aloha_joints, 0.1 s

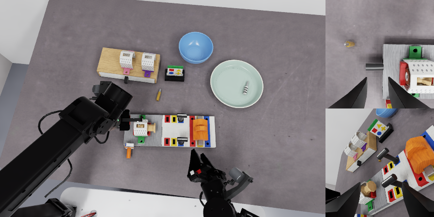R joints 67 53 22 3 42 76, 213 -93 140, 86 35 -37, -8 -62 -78, 52. L joints -30 92 75 -60 -8 -34, 300 164 114, 25 3 -97, 9 -100 0, 25. Camera 144 5 763, 31 3 -95, 9 -100 0
[-0.519, 1.610, 1.300, -1.051, -0.147, -0.587, 0.27, 1.175, 0.930, 0.388, 0.049, 0.728, 1.327, 0.56]

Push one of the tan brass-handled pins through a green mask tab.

[-0.417, 1.616, 1.284, -1.012, -0.126, -0.481, 0.26, 1.175, 0.930, 0.388, 0.049, 0.728, 1.327, 0.56]
